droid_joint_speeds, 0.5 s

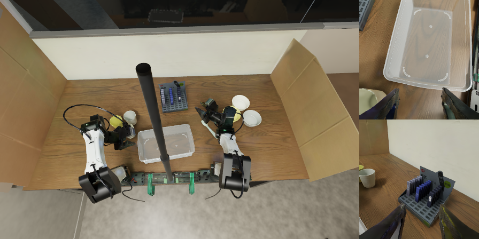R joints -9 67 27 30 -54 -15, 335 -168 235, 70 71 -10, 71 -69 11, 39. L joints 20 63 54 -83 42 96, 173 195 181, 19 -64 -75, -96 -28 0, 50. Camera -166 -43 1007, 48 -2 -88, -4 -100 0

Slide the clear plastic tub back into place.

[0.00, 0.00, 0.00, 0.00, 0.00, 0.00, 0.58, -0.15, 0.11, 0.11, 0.04, -0.22, -0.27, 0.46]
